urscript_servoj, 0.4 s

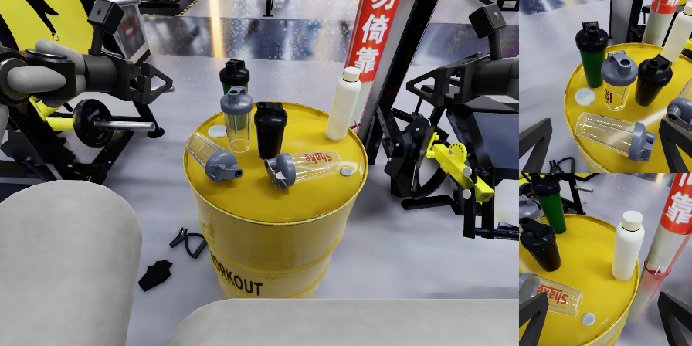R joints -2 53 34 -133 56 60 -29, 558 -279 310, 77 48 -41, 53 -85 0, 89. L joints -2 54 34 -133 58 59 -27, 558 274 313, 77 -48 -41, -53 -85 0, 89. Torso joints 689. Base. Camera 63 59 545, 70 0 -71, 0 -100 1
servoj([-0.0297, 0.9223, 0.5957, -2.3171, 0.9759, 1.0418, -0.5023]) # right
rq_move(2) # right
servoj([-0.0325, 0.9361, 0.5923, -2.3207, 1.0105, 1.0356, -0.4782]) # left
rq_move(2) # left
set_torso([0.689])
set_base([0.000, 0.000, 0.0000])

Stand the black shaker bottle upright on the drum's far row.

rq_move(3) # right
set_base([0.020, 0.003, -0.0041])
